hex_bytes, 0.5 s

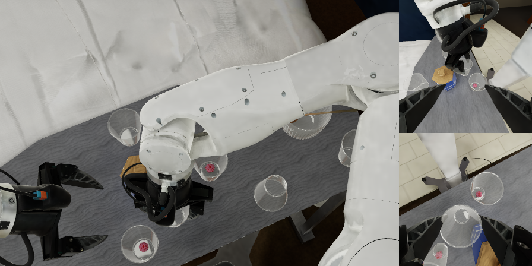R -51 898 202, -3 97 -26, -99 0 10, 69. L -172 805 179, 70 71 11, 16 0 -99, 81. Camera 967, 0 93 37, 100 0 0

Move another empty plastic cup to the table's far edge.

8227F772D8008008002ED800800800800800800000
